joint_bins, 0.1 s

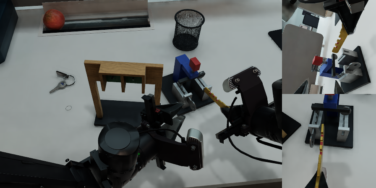R joints 20 55 26 -9 -5 -4, 282 -191 106, 69 33 -64, 43 -90 0, 3. L joints -62 95 35 53 -14 70, 258 -74 151, 67 -73 -15, -36 -13 -92, 31. Camera -34 28 611, 60 -5 -80, -8 -100 0

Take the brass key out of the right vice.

136 134 149 102 127 129 0 128 128 128 128 128 128 94
